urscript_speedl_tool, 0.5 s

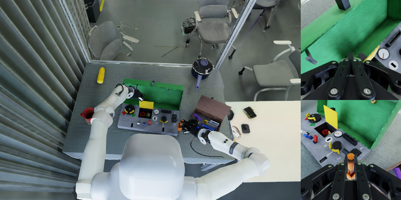R 222 1110 428, -50 57 65, 80 2 60, 15. L -46 1099 623, 46 82 35, 60 1 -80, 0. Camera 1273, 1 88 47, 100 -1 0

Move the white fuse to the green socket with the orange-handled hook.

speedl(in_tool([-0.019, 0.001, 0.013, 0.00, 0.00, 0.00]), a=5) # right
rq_move(255) # right
speedl(in_tool([0.000, 0.000, 0.000, 0.00, 0.00, 0.00]), a=5) # left
rq_move(255) # left
